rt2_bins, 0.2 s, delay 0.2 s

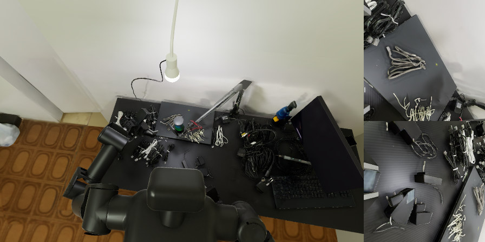R 142 -137 81, 57 43 -71, 60 -80 0, 31. L 463 173 156, 50 -50 -71, -71 -71 0, 107. Camera 4 -14 1261, 41 2 -91, 9 -100 2

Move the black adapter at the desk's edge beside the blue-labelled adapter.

0 128 128 118 128 128 128 255 128 128 128 128 128 128 1
